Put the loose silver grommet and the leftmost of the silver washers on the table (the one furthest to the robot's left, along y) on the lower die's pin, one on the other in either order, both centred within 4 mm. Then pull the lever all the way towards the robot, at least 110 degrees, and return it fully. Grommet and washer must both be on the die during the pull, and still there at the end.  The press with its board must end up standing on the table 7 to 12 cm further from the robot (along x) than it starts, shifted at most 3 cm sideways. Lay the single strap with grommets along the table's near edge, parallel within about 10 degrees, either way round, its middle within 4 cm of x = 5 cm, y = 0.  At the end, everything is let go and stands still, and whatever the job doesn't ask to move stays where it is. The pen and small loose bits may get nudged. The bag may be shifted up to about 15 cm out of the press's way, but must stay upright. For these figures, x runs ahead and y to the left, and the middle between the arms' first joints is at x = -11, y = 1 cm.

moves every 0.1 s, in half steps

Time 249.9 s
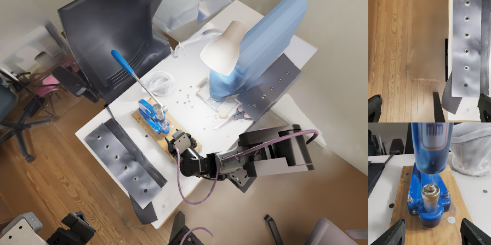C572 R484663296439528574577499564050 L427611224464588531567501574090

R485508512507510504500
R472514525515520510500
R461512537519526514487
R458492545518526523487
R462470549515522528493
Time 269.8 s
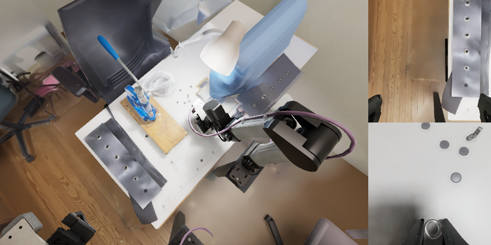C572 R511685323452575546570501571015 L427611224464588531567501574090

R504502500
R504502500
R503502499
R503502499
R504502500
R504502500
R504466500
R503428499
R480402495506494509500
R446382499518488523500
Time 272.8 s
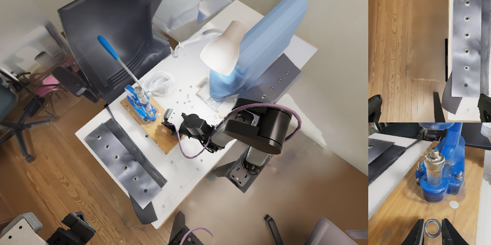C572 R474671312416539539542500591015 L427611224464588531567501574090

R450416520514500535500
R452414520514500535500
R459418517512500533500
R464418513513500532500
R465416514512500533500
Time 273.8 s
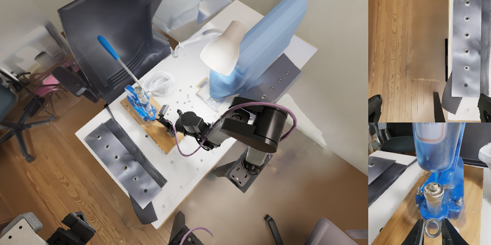C572 R469665315413530540542501591015 L427611224464588531567501574090

R490460501507500516500
R494470501505500510500
R496480502503500507500
R499488502
R499490502
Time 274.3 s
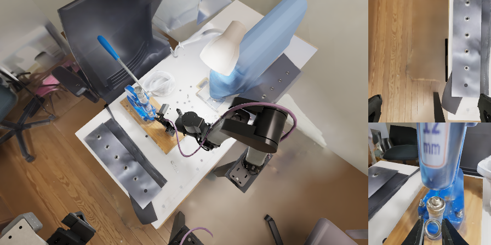C572 R468661315412524540542501591015 L427611224464588531567501574090

R502494501
R502498501
hold
R502506501
R502506501
R502506501
R500506500
R500506500
R500506500
R500504500
R500504500
R500504500
R496502502
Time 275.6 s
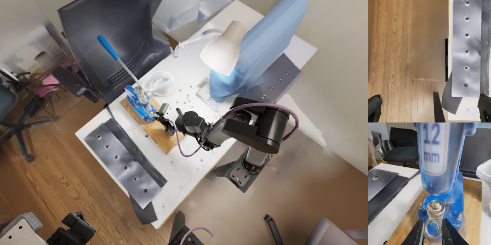C572 R468660315412523540542501591015 L427611224464588531567501574090

R491500506
R491500506
R491500506
R491504506499502497500
R494504506
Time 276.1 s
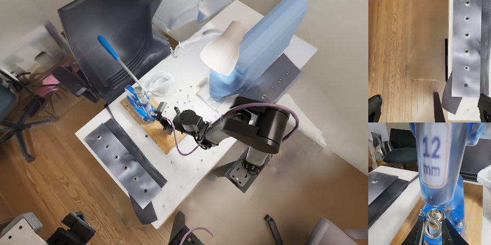C572 R465658316411522541542501591015 L427611224464588531567501574090

R491504506
R490506508
R493506507
R492508509
R493512507
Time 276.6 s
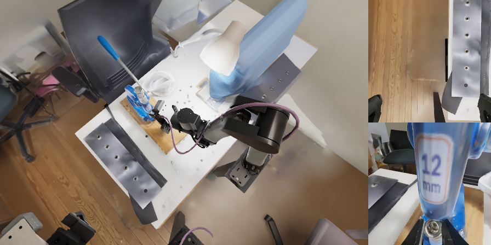C572 R463657317411522541542501591015 L427611224464588531567501574090

R490512508
R487514509
R487512509
R489512510
R493510507
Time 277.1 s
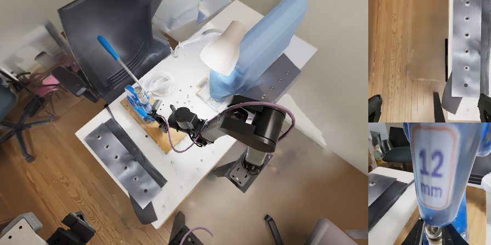C572 R462659318412524540542501591015 L427611224464588531567501574090

R497508505
R498506503
R498504503
R500504504
R500504504
R500504504
R501502503
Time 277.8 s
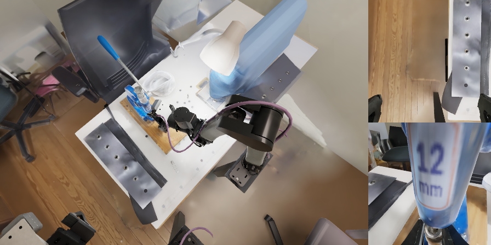C572 R461660318412524540542501591015 L427611224464588531567501574090

hold
hold
hold
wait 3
R502506501
R503510499
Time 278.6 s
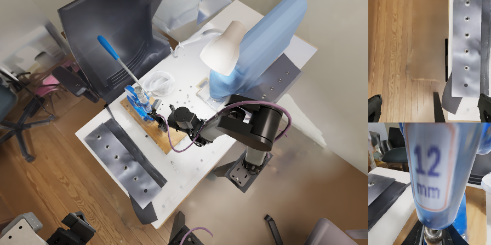C572 R461659318412524541542501591015 L427611224464588531567501574090

R503510499
R504508498
R504506498500500500514
R504506498500500500511
R504508498499500497506
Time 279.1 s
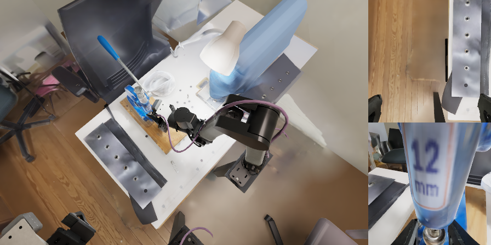C572 R461660319412523541542501591027 L427611224464588531567501574090

R507508497
R516504493
R525500487
R549490479499502497500
R566472473
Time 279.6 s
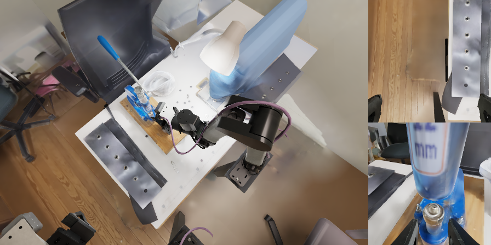C572 R466662316413526541543501590027 L427611224464588531567501574090

R557466477502504504500
R560470498498516496500
R567480518492528490500
R576490529487538483500
R582506535485544479500
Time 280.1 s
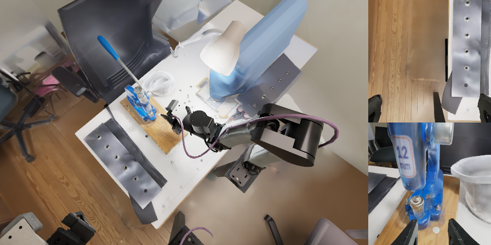C572 R478654317419526552554501584027 L427611224464588531567501574090

R582528535480548476500
R585542534478550475500
R586544532480552478500
R585540530483554482500
R582534527485554486500
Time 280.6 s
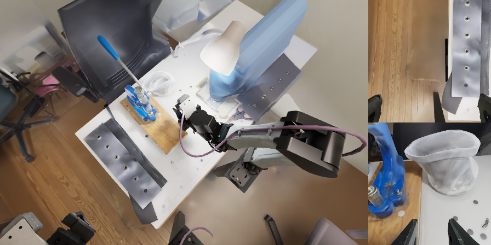C572 R491657324440539570577502564027 L427611224464588531567501574090

R578530525487556490500
R575526523490556494500
R572520521492554495500
R571514523493556496500
R568512523493556496500
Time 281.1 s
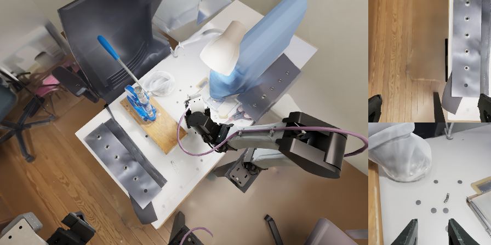C572 R503662329467545583593501536027 L427611224464588531567501574090

R565510524495556497500
R569514522493556496500
R574518521493556493500
R574516521493556493500
R576520522493556493500
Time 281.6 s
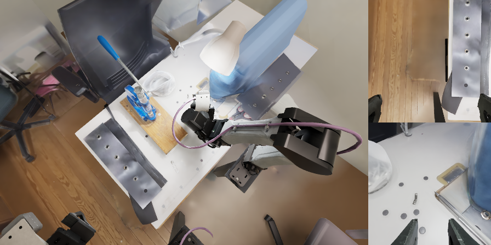C572 R513664333495549587600503505027 L427611224464588531567501574090

R577524520493556493500
R578530518495556492500
R577534517495556492500
R571538514498554492500
R565534512500548493500
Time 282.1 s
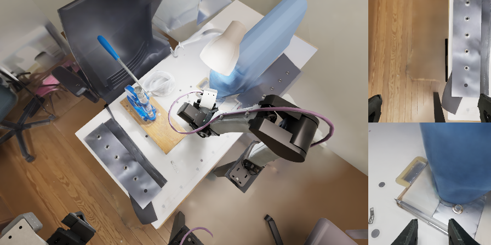C572 R524672338523553582596501472027 L427611224464588531567501574090

R556528509501540494500
R543512503503528492500
R534508502503522492500
R531506503503520492500
R533508504502520489500
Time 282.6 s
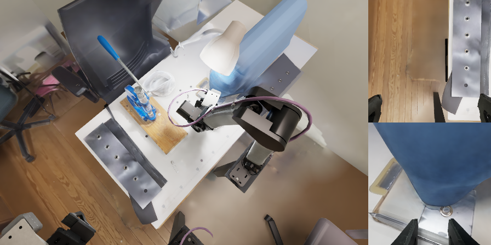C572 R528677340535553577590503456027 L427611224464588531567501574090

R532508501502518489500
R529506499500516488500
R529504499500514488500
R528504501500514488500
R529502499500512488500
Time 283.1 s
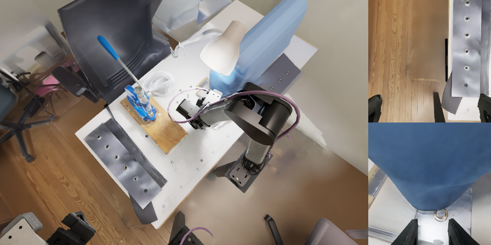C572 R531680342541553574586504449027 L427611224464588531567501574090

R525498497499510487500
R519492496500506486500
R518490494500504486500
R518492494500502486500
R519492493498502485500
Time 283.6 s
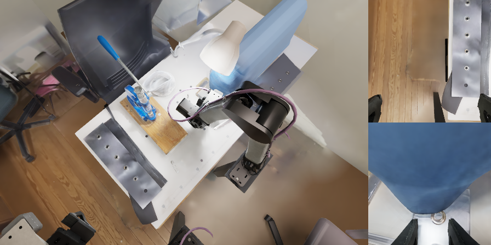C572 R532680342544553573584504446027 L427611224464588531567501574090

R516494493499502487500
R512496496497500489500
R507498497499500494500
R504498498
hold
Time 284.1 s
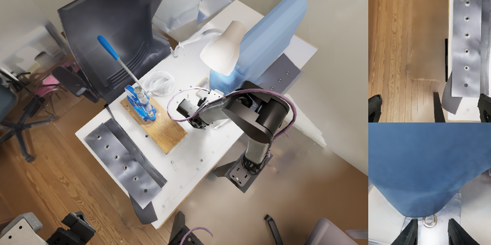C572 R534679341547551572584499446027 L427611224464588531567501574090

hold
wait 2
R500506504
R501512510
R501516513
R503520514
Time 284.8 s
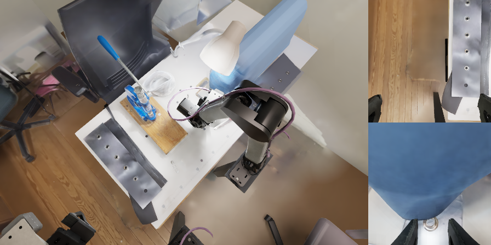C572 R534680343547550572584499446027 L427611224464588531567501574090

R503520511
R503520511
R505516508499498502495
R505514503497498501495
R502510501497498501495
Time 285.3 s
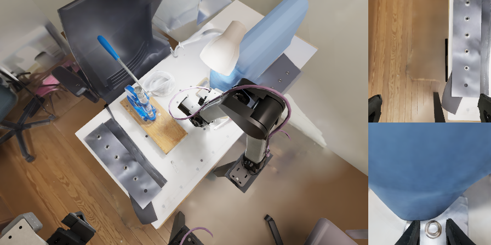C572 R534682344547550573584499446022 L427611224464588531567501574090

R501510498497498501495
R501512498497500501495
R501514498499500502495
R501512498497500501495
R501508498499500502495
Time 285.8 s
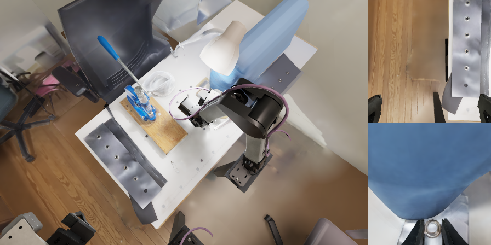C572 R535683344547550572584499446014 L427611224464588531567501574090

R501504498
R501504498
R501504498
hold
hold
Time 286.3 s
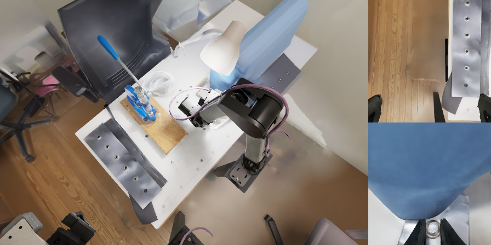C572 R535683344547550573584499446013 L427611224464588531567501574090

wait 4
R498502499497500501495
R498502499497500501495
R498502499497500501495
R498502499497500501495
R498502499497500501495
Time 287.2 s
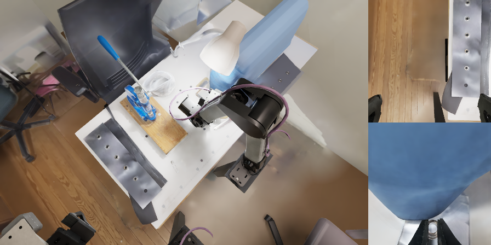C572 R535683344547550573584500446008 L427611224464588531567501574090

R499502497497500501495
R498502499497500501508
hold
hold
hold
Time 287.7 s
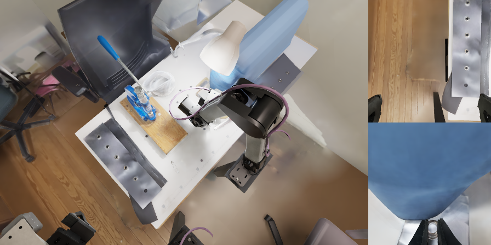C572 R535683344547551572584499446008 L427611224464588531567501574090

hold
R494482491499498502500
R489462484499496502500
R472440473502482501500
R454422471506468501500
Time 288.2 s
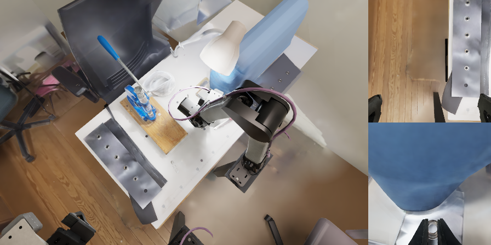C572 R532680341543554572586498450008 L427611224464588531567501574090

R447418472509458501500
R449424473508454498500
R447434476509452496500
R442440480513450499500
R438446482515450502500
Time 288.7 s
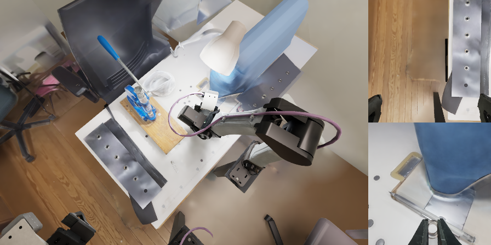C572 R524670334520554582598497478008 L427611224464588531567501574090

R434450485517450503500
R429452486517450506500
R425452488520450510500
R425450488521450511500
R423448487522450514500
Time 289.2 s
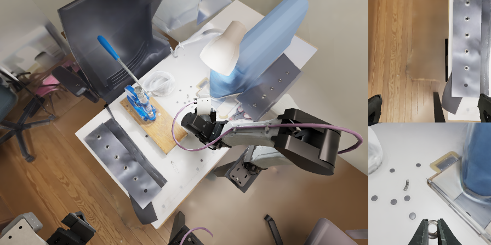C572 R514667329493553585599497511008 L427611224464588531567501574090

R421446486521450515500
R420442485523450517500
R421440484522450518500
R420440481522448518500
R420438481521448520500
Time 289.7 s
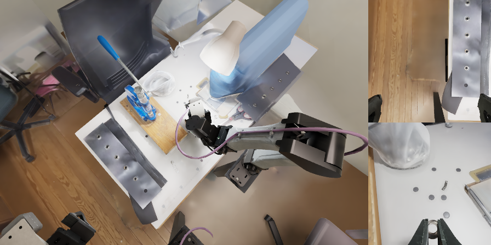C572 R503665324465550579591498541008 L427611224464588531567501574090

R418436480522448521500
R419436478521448523500
R419438478523448524500
R418444477522450525500
R418450477522450525500
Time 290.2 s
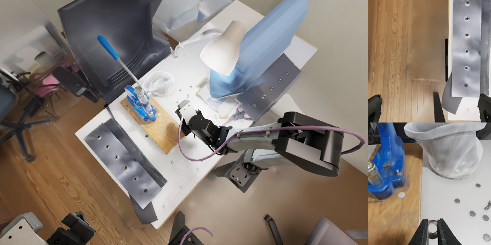C572 R490663319439545565573500569008 L427611224464588531567501574090

R415456478522450528500
R413452477525452532500
R431446485523466531500
R433436491523470535500
R434426496522474537500
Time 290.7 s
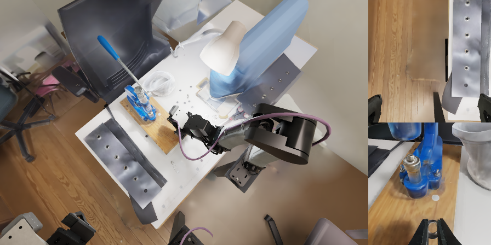C572 R480667314422541548553502585008 L427611224464588531567501574090

R433434501521476534500
R442434502520480532500
R451434507520488529500
R459436512518494528500
R463440517516498524500
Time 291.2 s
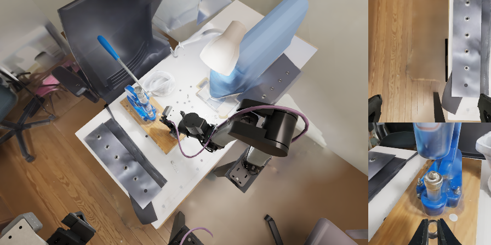C572 R472666313415534540543503590008 L427611224464588531567501574090

R465446518515500521500
R468448518513502520500
R469452519513502520500
R475452517513502517500
R479452515513502517500
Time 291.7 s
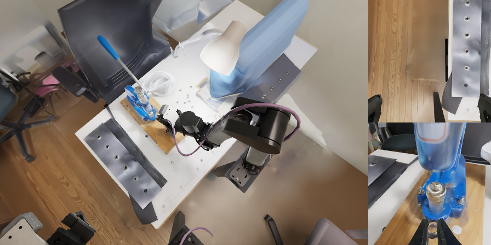C572 R469665314414533539542503591008 L427611224464588531567501574090

R483450513513502517500
R487454513513502517500
R488456511511502516500
R488456511511504516500
R488458511511504516500
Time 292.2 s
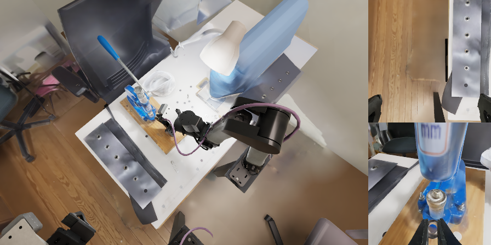C572 R467663315413530539542502591008 L427611224464588531567501574090

R492464509510504514500
R496474507508502510500
R499486506504502505500
R500494504
hold
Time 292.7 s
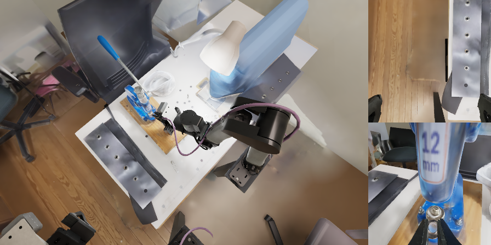C572 R466659316412523541542501591008 L427611224464588531567501574090

hold
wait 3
R496500502
R492500505
R490498505
R490502505
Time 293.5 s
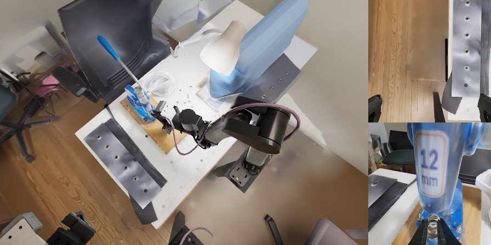C572 R465657317412521541542501591008 L427611224464588531567501574090

R491508506
R491510506
R490512508
R489512507
R489510507
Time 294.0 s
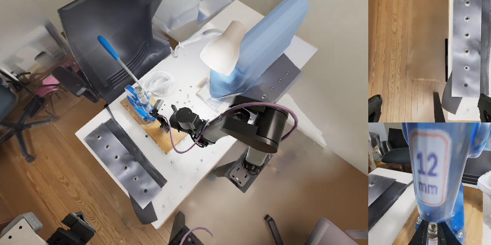C572 R463658318412523541543501590008 L427611224464588531567501574090

R490508505
R491506506
R491506506
R493504503
R496502502
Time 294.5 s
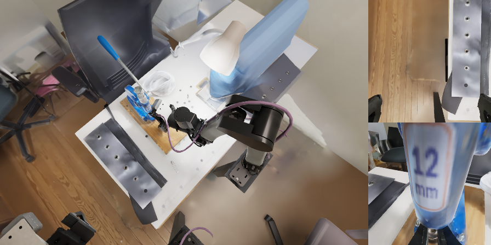C572 R461659319412524541543501590008 L427611224464588531567501574090

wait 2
R499504502
R499508502
R500508500500502500519
R500508500500502500519
R500506500500500500511
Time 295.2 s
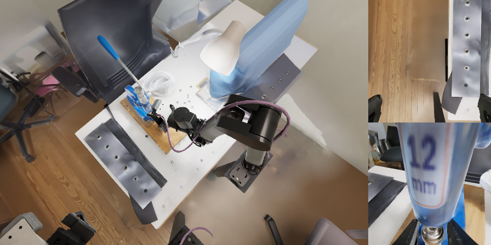C572 R461660319412525542543501590025 L427611224464588531567501574090

R502502501
R503500499
hold
R518496490
R532492482
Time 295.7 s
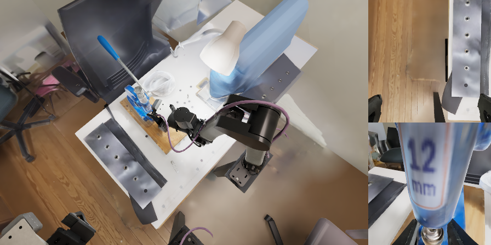C572 R462660319412524542543501590026 L427611224464588531567501574090

R557482472498500499537
R572464467500500500537
R564460474499500502519
R556436490495502492500
R553422505488504481500
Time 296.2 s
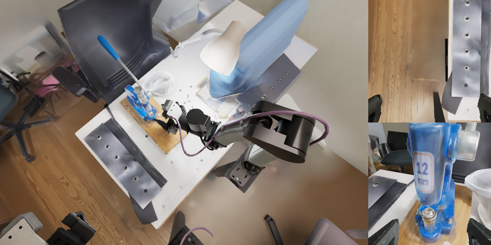C572 R472650316413522544545501589062 L427611224464588531567501574090

R543398515485506474500
R524396518483506471500
R505428515477506462500
R499456513471510456500
R497460517471514456500
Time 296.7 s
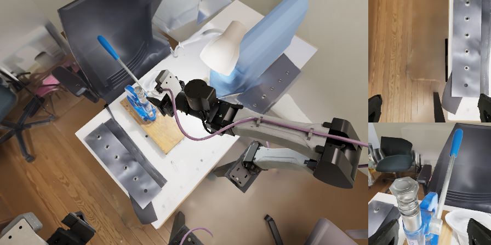C572 R471617322416527548550501587062 L427611224464588531567501574090

R496444521475518461500
R482450533477520465500
R469460542476522466500
R460498548479520470500
R459526550481518474500
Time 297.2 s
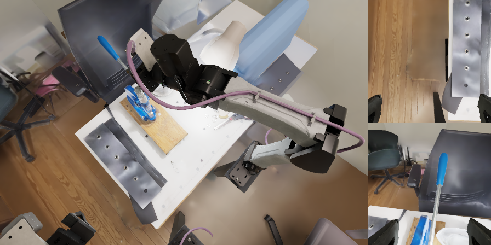C572 R461599333426539555560501580062 L427611224464588531567501574090

R459546550485516479500
R479540534488512485500
R475530536492512490500
R469522542493512496500
R452518555497512498500
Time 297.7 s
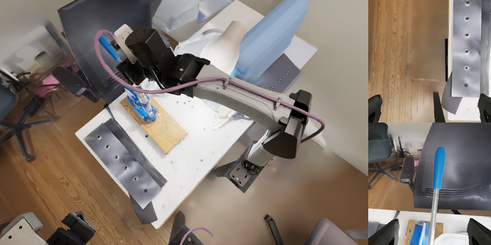C572 R452605341432546557564500577062 L427611224464588531567501574090

R466522543497510498500
R468528544497510498500
R463522548497510498500
R449514560497512501500
R465518544497510498500
